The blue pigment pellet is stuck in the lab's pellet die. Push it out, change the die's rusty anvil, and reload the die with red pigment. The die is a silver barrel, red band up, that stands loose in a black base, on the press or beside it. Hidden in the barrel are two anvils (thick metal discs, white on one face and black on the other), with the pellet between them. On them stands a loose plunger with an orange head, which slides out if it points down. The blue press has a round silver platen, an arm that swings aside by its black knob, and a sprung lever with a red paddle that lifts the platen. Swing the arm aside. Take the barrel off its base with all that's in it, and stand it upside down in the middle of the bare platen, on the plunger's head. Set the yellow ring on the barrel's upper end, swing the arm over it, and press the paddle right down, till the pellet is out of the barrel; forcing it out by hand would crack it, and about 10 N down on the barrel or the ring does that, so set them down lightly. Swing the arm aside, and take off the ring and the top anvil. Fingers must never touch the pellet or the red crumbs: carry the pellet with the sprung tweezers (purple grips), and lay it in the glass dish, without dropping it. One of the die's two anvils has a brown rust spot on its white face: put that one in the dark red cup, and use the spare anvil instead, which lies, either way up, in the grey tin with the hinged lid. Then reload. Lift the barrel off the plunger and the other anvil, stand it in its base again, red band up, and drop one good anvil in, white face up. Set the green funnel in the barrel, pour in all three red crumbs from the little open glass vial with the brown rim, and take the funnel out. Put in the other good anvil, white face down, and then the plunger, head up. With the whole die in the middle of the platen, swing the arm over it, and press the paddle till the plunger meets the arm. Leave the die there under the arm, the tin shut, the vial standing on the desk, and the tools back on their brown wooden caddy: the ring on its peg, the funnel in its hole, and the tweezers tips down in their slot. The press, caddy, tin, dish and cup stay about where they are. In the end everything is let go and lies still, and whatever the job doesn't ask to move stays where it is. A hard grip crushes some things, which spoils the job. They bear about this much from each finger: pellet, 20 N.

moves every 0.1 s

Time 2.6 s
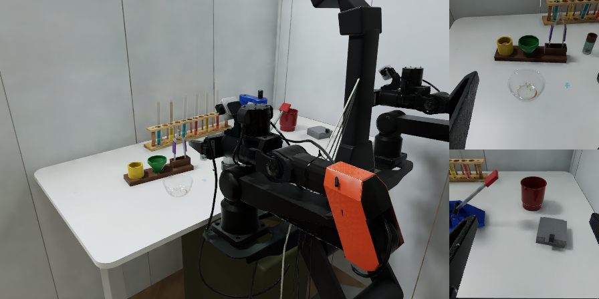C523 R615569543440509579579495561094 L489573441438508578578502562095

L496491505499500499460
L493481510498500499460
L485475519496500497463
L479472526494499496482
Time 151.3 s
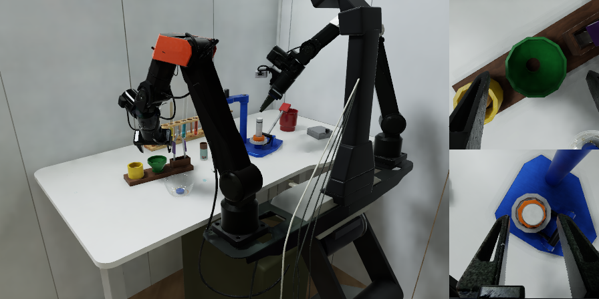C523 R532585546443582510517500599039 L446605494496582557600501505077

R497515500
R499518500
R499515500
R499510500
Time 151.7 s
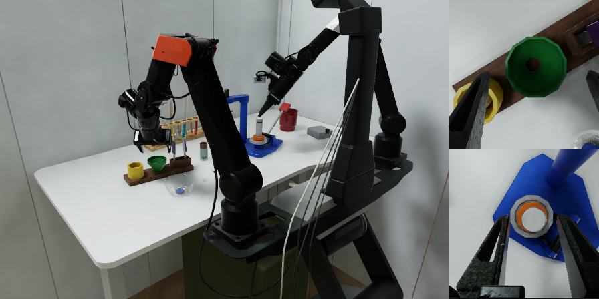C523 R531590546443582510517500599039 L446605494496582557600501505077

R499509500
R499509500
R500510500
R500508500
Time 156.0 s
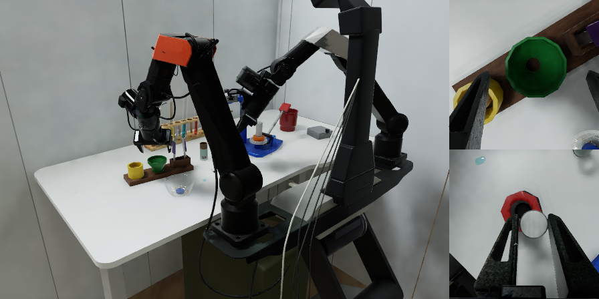C523 R506597505444583501501500600023 L446605494496582557600501505077

R494504491500499501500
R494501493
R496502495
R498504496
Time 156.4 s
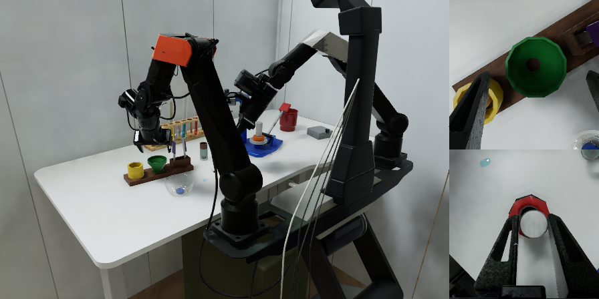C523 R504598503443582500500500600023 L446605494496582557600501505077

R499506496
R499506497
R500504498
hold
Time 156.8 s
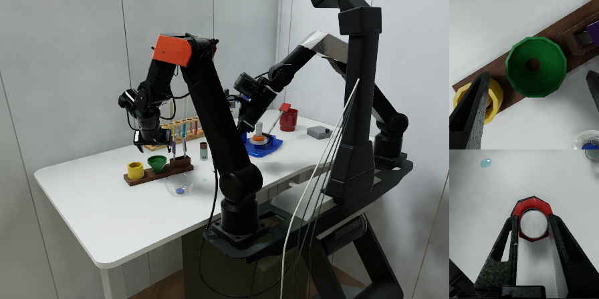C523 R504600503443582500500500600023 L446605494496582557600501505077

R500499499
R499498499
R499498499
R500498499
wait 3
R499500501500499500500
R499501502
R499503503
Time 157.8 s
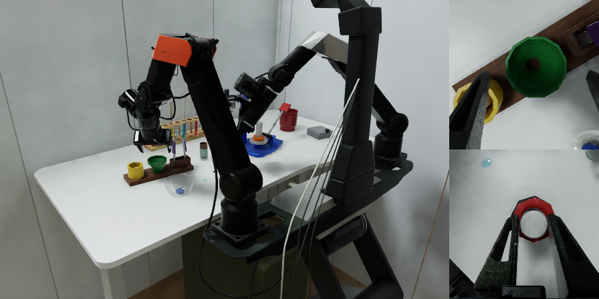C523 R504600502443582500500500600023 L446605494496582557600501505077

R499504502
R499505501
R500508501
R501510501
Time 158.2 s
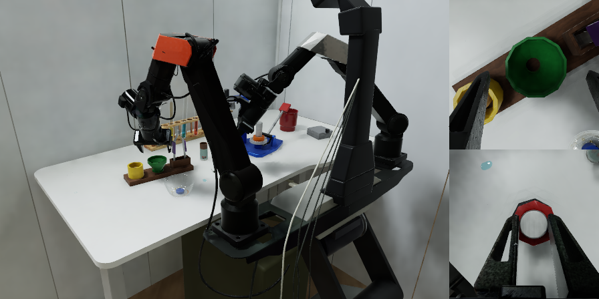C523 R503601502442582500500500600023 L446605494496582557600501505077

R501510501
R501509502
R501508502
R501506501
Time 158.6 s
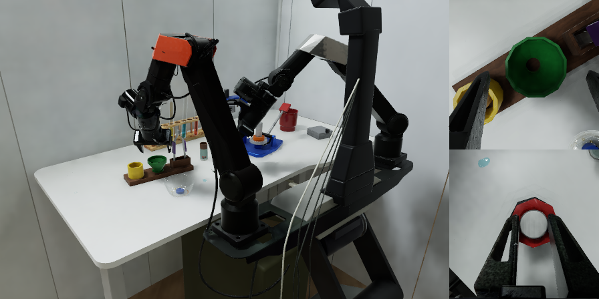C523 R503604503442582500500500600023 L446605494496582557600501505077

R500503501
R500502501
R500502501
R501503501
hold
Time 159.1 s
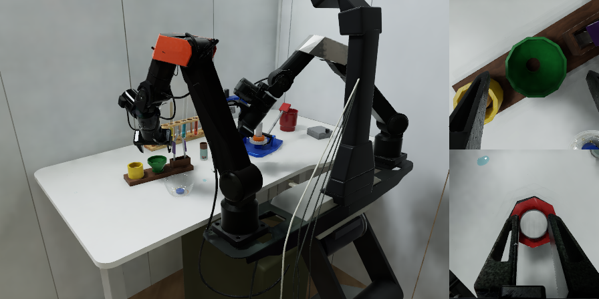C523 R503604503443582500500500600023 L446605494496582557600501505077

hold
hold
hold
R500500500500500499516
R500500500500500499515
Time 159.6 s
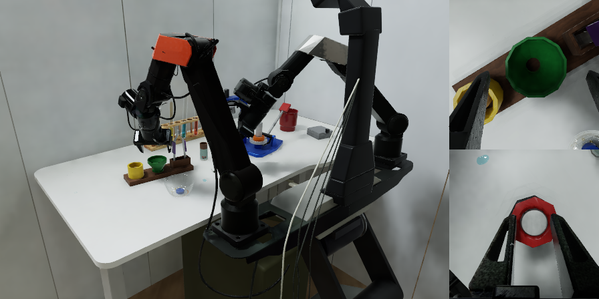C523 R504605503443582500500500600032 L446605494496582557600501505077

R500501500500500500510
hold
hold
hold
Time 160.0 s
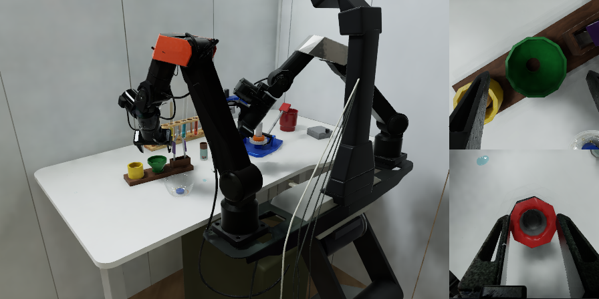C523 R503605503443582500500500600037 L446605494496582557600501505077

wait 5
L500504502
L501509504501500499500
L502513504
L502515503
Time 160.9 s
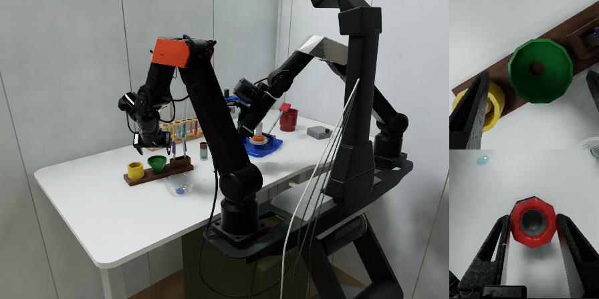C523 R503605503443582500500500600037 L445608495496582558600501506077

L502513502
L502509502
L502508502
L502508503
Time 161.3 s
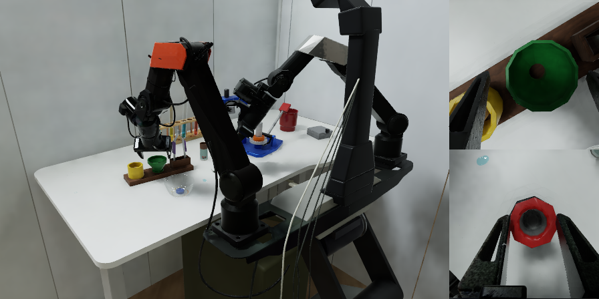C523 R503605503443582500500500600037 L445611496496582558600501505077

L502509503
L502506502
L502505501
L501504502
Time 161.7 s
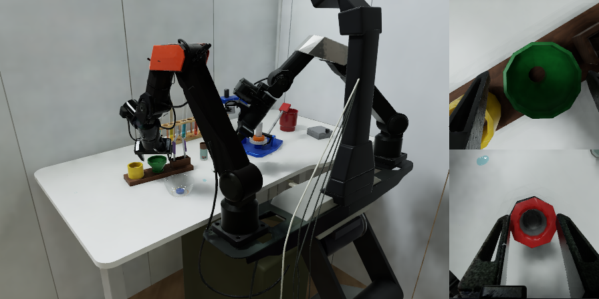C523 R503605503443582500500500600037 L445613496496582558600501505077

L502503501
L502502501
L501501501500500500470
L501500501500500500470
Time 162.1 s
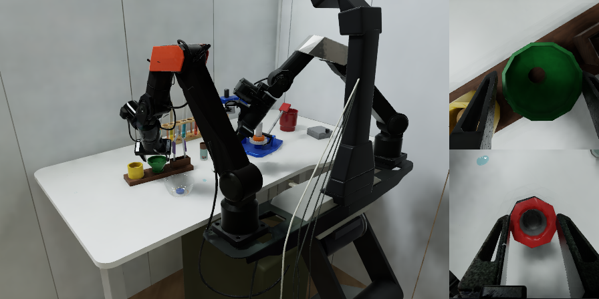C523 R503605503443582500500500600037 L445614496497582558600501505062

L501500501500500500483
L501500501500500500489
L501500501500500500489
L501500500500500500489
hold
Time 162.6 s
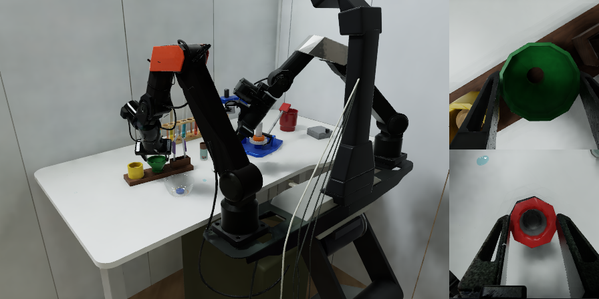C523 R503605503443582500500500600037 L445614497496582558600501505059

hold
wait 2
R502490499 L500496501
R504480498500499501500 L499491501
R504474506500499504500 L498485500
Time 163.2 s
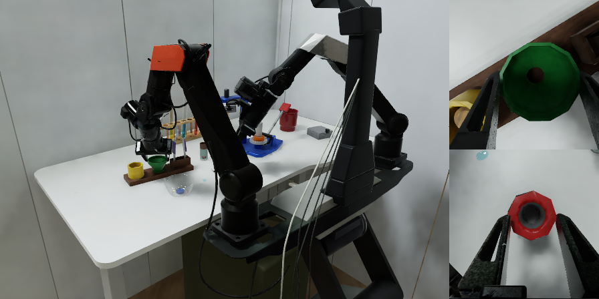C523 R505602503443582500499499600037 L446613496497582557600500505059

R501470514499499509500 L497481500
R500478524499499513515 L499476498
R499487534499500516515 L502472498502501502490
R499494536499500515508 L513472493501503502490
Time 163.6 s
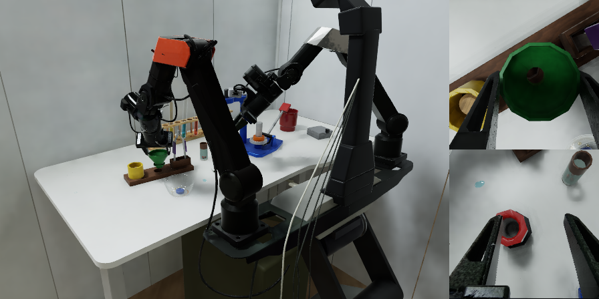C523 R503593510430571497496500600050 L447608495498583556600499505059

R499498535499499514500 L522473489501504502490
R499498527499500511500 L521478489501503502490
R500499526500500509500 L526482490501503502490
R499498526500499511500 L531484491501504502490
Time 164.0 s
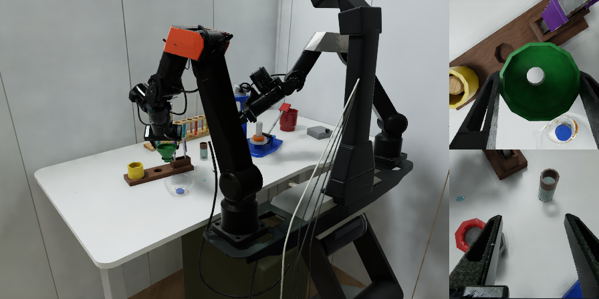C523 R502592522418556495494500600051 L457601490500583555600500501059

R499500527499500511500 L533485491501504501490
R501502525500500509500 L534485495501504501490
R501503519500500507500 L536487497501504502490
R501502516500500506500 L537488499502505502490
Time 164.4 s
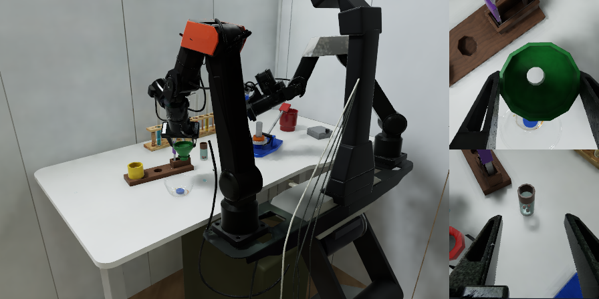C523 R501591530411545494493500600051 L470597488502584554600500497059

R501501510500500504500 L538487500502506501490
R501502505 L538487502502506501490
L538488502503506501490
L538489501503506501490
